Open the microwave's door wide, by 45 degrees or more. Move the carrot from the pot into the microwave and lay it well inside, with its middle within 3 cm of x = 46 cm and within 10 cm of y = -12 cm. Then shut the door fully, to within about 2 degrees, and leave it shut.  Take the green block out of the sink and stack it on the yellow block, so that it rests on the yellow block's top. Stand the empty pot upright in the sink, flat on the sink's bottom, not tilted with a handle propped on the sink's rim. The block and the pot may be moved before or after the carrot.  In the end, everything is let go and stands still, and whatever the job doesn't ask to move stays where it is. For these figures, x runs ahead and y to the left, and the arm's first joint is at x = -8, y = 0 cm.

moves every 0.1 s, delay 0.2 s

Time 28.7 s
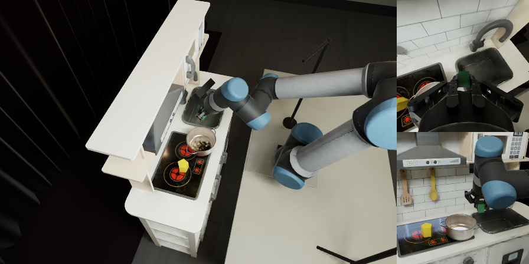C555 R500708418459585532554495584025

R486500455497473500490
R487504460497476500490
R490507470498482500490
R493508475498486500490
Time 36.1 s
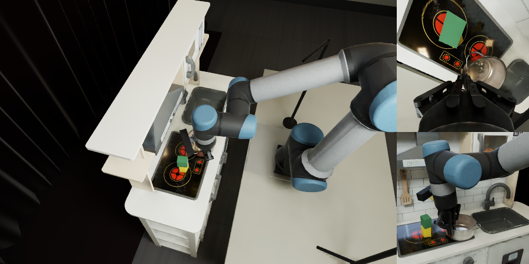C555 R507722381504598517469485594007

R508482534501497501494
R513490553502496502494
R515494560502497501494
R515500567502496501494
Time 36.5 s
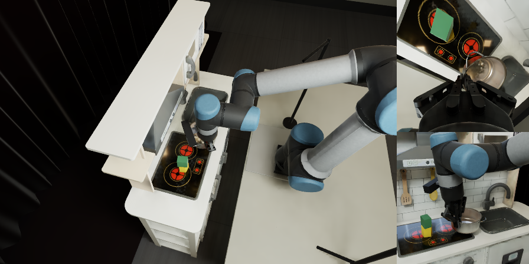C555 R510716395502598518466484593007

R513501568502497500494
R508505567501497500494
R504506564501498500494
R500509554499497500494
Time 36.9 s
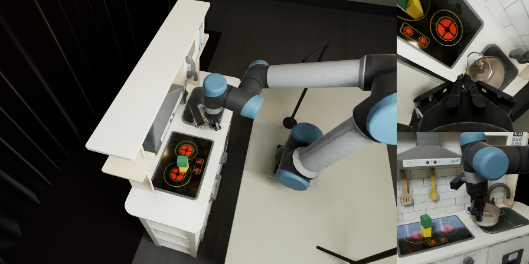C555 R514716416501598520463482591007

R498511546
R497514532498498499494
R497514524498499499494
R498508511
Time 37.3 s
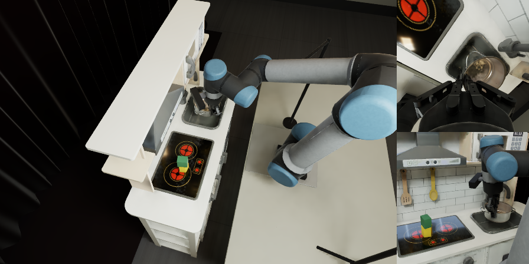C555 R514720433501598519460483590007

R498503505
R498498501
R498498501
R498498501
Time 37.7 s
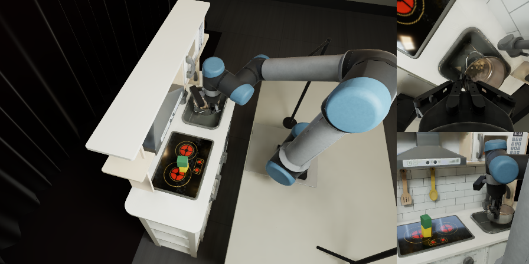C555 R513722436502598517460485590007

R499499501
R499499500
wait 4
R500513500501500501494
R500527499502500502494
R500536499
R501534499
R501527499
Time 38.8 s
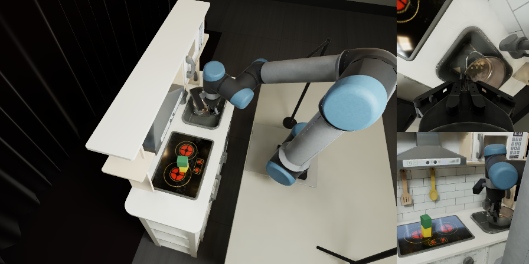C555 R513729436499598519460482590006

R502521499
R501512499
R502506499
R502502499
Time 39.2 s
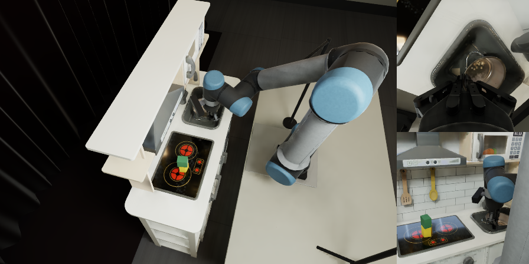C555 R513737436499598519460482590006

R502502499
R502502499
R502502499
R501501499
R501501500
hold
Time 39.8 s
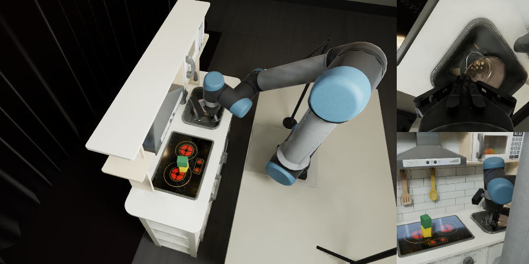C555 R513737436500598519460482590006

R500500500500500501521
R500500500500500501521
R500500500500500501521
R500499500500500500511
R500489498
